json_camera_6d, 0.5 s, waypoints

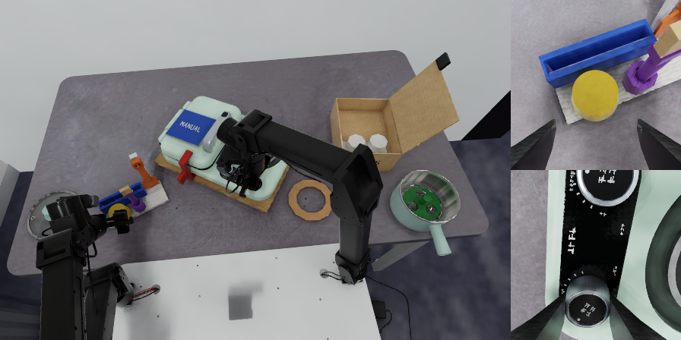R -2 31 853, 2 49 87, 36 -82 45, 33. L -393 133 820, -7 -8 99, 99 -12 6, 65. Camera 865, -1 -50 -87
{"right": {"position": [-0.002, 0.031, 0.853], "rotation": [-0.934, -0.303, 0.190, 0.357, -0.818, 0.450], "gripper": 0.033}, "left": {"position": [-0.393, 0.133, 0.820], "rotation": [-0.117, -0.989, -0.090, 0.991, -0.123, 0.058], "gripper": 0.065}}

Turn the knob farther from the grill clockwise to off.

{"right": {"position": [-0.003, 0.032, 0.852], "rotation": [-0.553, -0.718, 0.422, 0.833, -0.484, 0.268], "gripper": 0.023}, "left": {"position": [-0.393, 0.133, 0.820], "rotation": [-0.116, -0.989, -0.089, 0.991, -0.122, 0.059], "gripper": 0.066}}
